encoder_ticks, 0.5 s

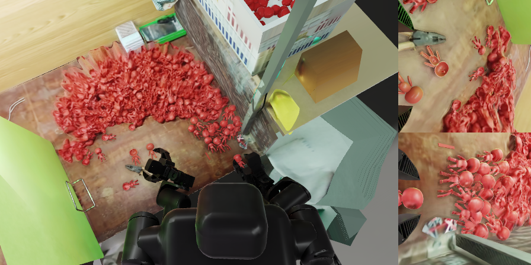R joints 27 -22 11 -157 -21 76 -8, 301 -123 65, 63 29 -72, 42 -91 0, 47. L joints 26 1 -17 -134 30 12 82, 315 286 75, 45 67 -59, 88 -45 16, 94. Camera 66 59 1220, 31 0 -95, -4 -100 -1
2356,1803,2174,263,1804,2917,1956,47,2349,2062,1856,522,2394,2188,2983,94

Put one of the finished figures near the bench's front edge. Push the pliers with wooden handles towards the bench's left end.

2352,1786,2168,270,1754,2905,1918,45,2365,2056,1844,535,2401,2112,3062,94
